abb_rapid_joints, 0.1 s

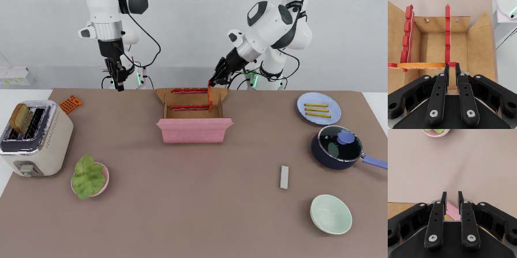R joints -9 -37 20 -139 11 122 62, 431 -286 283, 34 2 -94, -77 -57 -29, 21. L joints -23 -27 -15 -142 -48 128 81, 344 51 226, 2 -58 -81, -100 -2 -1, 13. Camera 1052 -32 900, -58 1 -81, 0 100 2
T_ROB_R: MoveAbsJ [-8.7,-37.5,20.0,-139.2,11.2,122.2,62.1], vmax, fine, tool0;
T_ROB_R: g_MoveTo 21.0;
T_ROB_L: MoveAbsJ [-23.1,-27.0,-14.7,-142.3,-47.5,128.1,81.0], vmax, fine, tool0;
T_ROB_L: g_MoveTo 13.3;

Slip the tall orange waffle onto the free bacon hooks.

T_ROB_R: MoveAbsJ [-10.2,-39.2,16.0,-139.1,14.3,119.7,63.3], vmax, fine, tool0;
T_ROB_R: g_MoveTo 21.4;
T_ROB_L: g_MoveTo 0.2;
